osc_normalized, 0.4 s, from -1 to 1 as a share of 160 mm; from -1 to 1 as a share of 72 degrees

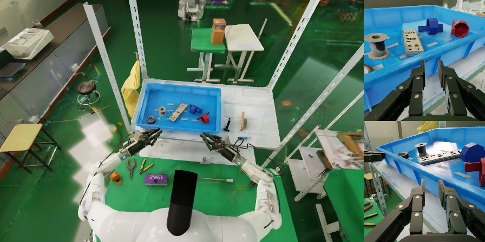R 582 -131 330, 64 77 0, 77 -64 -1, 20. L 602 150 324, 70 -71 0, -71 -70 0, 19. Camera -117 1 1281, 65 1 -76, 4 -100 3

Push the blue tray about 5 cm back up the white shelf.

[0.012, -0.001, 0.002, 0.000, 0.000, 0.000, 0.58, 0.012, -0.001, 0.003, 0.000, 0.000, 0.000, 0.59]
